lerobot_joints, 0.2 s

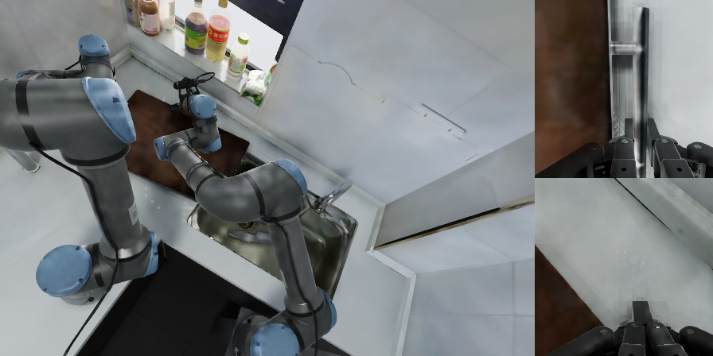R joints -41 -147 -70 -14 88 2, 708 322 215, 44 46 -77, 72 -70 0, 0. L joints -53 -117 -104 -49 90 -143, 553 524 211, 0 1 -100, 1 100 1, 13. Camera 4 0 1210, 48 -11 -87, 31 -91 28
{"right_j1.pos": -41.0, "right_j2.pos": -146.8, "right_j3.pos": -69.5, "right_j4.pos": -13.9, "right_j5.pos": 88.2, "right_j6.pos": 1.7, "right_grip.pos": 1, "left_j1.pos": -53.3, "left_j2.pos": -117.3, "left_j3.pos": -104.0, "left_j4.pos": -49.0, "left_j5.pos": 90.2, "left_j6.pos": -143.4, "left_grip.pos": 14}

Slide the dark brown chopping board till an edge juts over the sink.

{"right_j1.pos": -41.0, "right_j2.pos": -146.8, "right_j3.pos": -69.5, "right_j4.pos": -13.9, "right_j5.pos": 88.2, "right_j6.pos": 1.7, "right_grip.pos": 0, "left_j1.pos": -53.3, "left_j2.pos": -117.1, "left_j3.pos": -104.0, "left_j4.pos": -49.2, "left_j5.pos": 90.2, "left_j6.pos": -143.4, "left_grip.pos": 0}
